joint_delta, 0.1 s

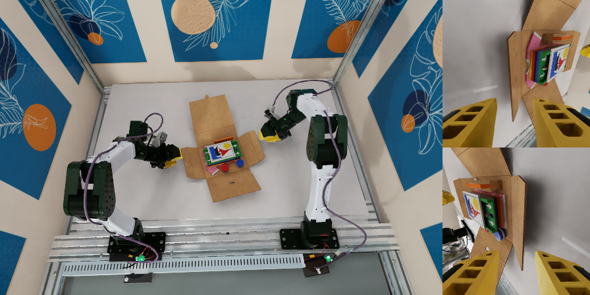R joints 2 127 100 -75 -44 -18, 381 -181 76, -17 69 -70, 17 -68 -71, 36. L joints -3 90 49 -32 43 -24, 296 174 77, 17 -69 -70, 17 -68 71, 36. Camera -170 -9 956, 50 1 -86, -2 -100 -2

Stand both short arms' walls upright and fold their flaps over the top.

R513515469553502505499 L478529466576492477499
